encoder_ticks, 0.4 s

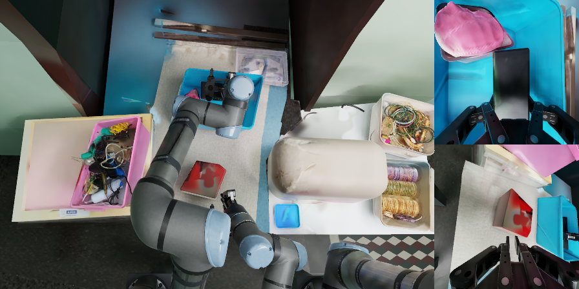R joints -15 -82 -140 -24 66 -25, 344 41 142, 49 25 -83, 86 2 51, 15. L joints -104 -132 -78 -43 101 -99, 755 34 67, 33 12 -94, 94 -9 33, 68. Camera 273 63 1207, 23 0 -97, 1 -100 0
1878,1113,452,1778,2796,1758,15,863,546,1162,1564,3201,925,68

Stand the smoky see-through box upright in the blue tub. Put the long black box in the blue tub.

1878,1113,452,1778,2796,1758,15,865,542,1153,1584,3202,927,28
